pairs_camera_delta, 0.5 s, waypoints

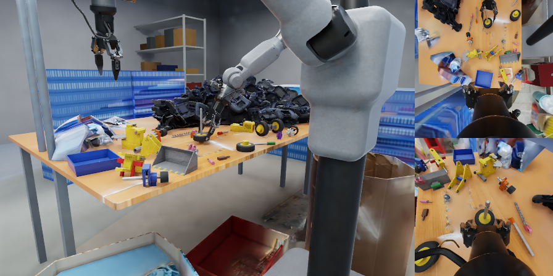R -21 -7 1193, -46 89 -1, -44 -22 87, 87. L -298 -186 804, -8 91 41, 72 34 -61, 88. Camera 295, 0 -97 -23

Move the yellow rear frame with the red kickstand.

R: position x=+47 y=-80 z=+5 rotation rx=-2.1 ry=+1.3 rz=+12.9 grip=+1 | L: position x=+45 y=+129 z=-35 rotation rx=-1.8 ry=-9.1 rz=-10.4 grip=-43
